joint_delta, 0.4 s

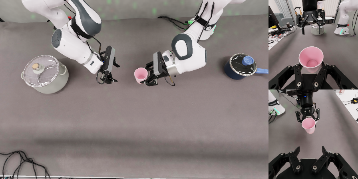R joints 18 8 20 -126 41 147 -76, 451 -91 235, 1 52 -85, 99 -11 -5, 89. L joints -19 19 -19 -123 -87 145 130, 449 43 188, -1 -81 -59, -100 2 -1, 69. Camera 802 32 935, -35 -4 -94, 0 100 -4

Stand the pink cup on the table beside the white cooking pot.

R503541519532529520435500 L479536490548491526482460
